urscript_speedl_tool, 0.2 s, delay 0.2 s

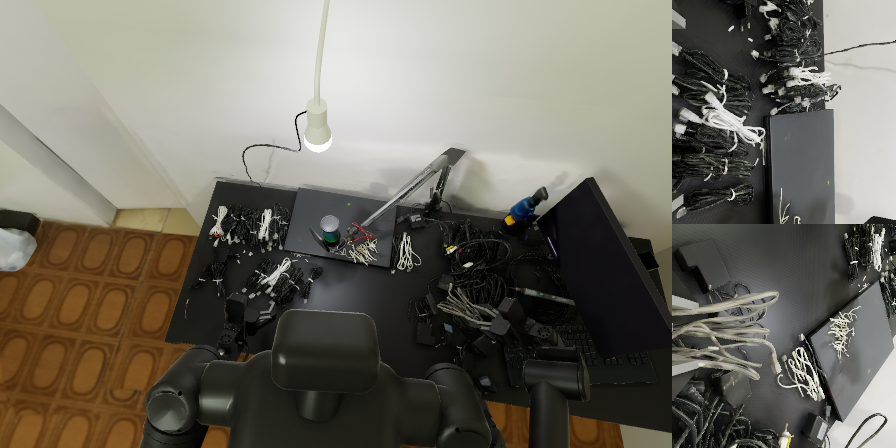R 414 1112 220, -55 70 45, 63 0 77, 38. L -211 1142 276, 21 57 79, 97 -2 -24, 107. Camera 1261, 2 91 41, 100 -2 0

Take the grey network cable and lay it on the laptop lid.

speedl(in_tool([0.031, -0.042, 0.073, 0.15, -0.04, -0.03]), a=5) # right
rq_move(255) # right
speedl(in_tool([0.000, 0.000, 0.000, 0.00, 0.00, 0.00]), a=5) # left
rq_move(0) # left
